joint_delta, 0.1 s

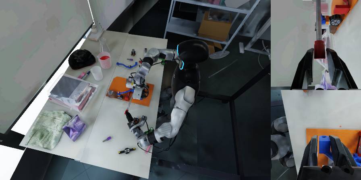R joints -108 -12 76 21 78 75 31, 240 88 96, -10 28 -96, 99 -9 -13, 18. L joints -37 72 -55 41 52 -55 61, 307 209 97, 62 -78 -2, -1 2 -100, 18. Camera 200 532 902, 9 -53 -85, -99 -16 0

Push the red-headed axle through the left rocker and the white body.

R496486500491504504504482 L505507502480485506485482
